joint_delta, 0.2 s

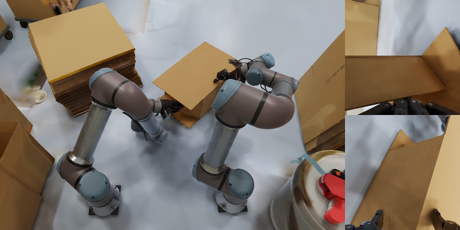R joints 60 -77 105 -105 -51 -19, 576 -295 178, 17 62 -76, 20 74 64, 76. L joints 51 -45 120 -228 -121 -75, 506 -105 79, 28 -88 -39, -11 38 -92, 1. Camera -335 -2 1211, 57 -2 -82, -2 -100 1

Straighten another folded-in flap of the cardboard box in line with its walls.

R500500500500500500501 L485489538467513492499
